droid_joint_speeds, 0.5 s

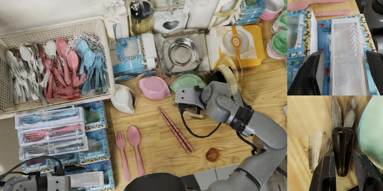R joints -63 -66 56 -13 21 62 56, 283 -180 14, 10 14 -99, 95 -30 5, 23. L joints -51 111 -102 2 -48 -64 -53, 115 202 52, -3 -82 -57, -99 11 -9, 54. Camera 106 23 907, 25 -5 -97, -18 -98 0

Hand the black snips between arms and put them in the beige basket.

[-0.09, -0.10, -0.07, -0.18, 0.05, 0.12, 0.05, 1.00, -0.11, 0.22, 0.20, -0.28, -0.15, 0.46, -0.30, 0.31]
